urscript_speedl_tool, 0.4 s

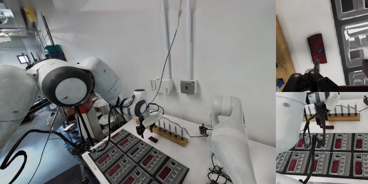R -25 567 651, 0 100 1, -84 1 -55, 75. Camera 644, -5 34 94, 99 16 0

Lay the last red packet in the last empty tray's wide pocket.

speedl(in_tool([0.010, -0.036, 0.059, -0.02, 0.01, -0.22]), a=5)
rq_move(34)
